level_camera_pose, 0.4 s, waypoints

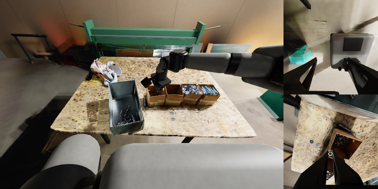R 101 399 427, 1 100 1, -47 0 88, 12. L -174 905 103, 0 99 14, 100 0 1, 89. Base. Camera 564, 0 71 70, 100 0 0
R525600357501600501453500588012 L457726276500599514600500501089 B500500500

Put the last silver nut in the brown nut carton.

R524614369500600498473502596000
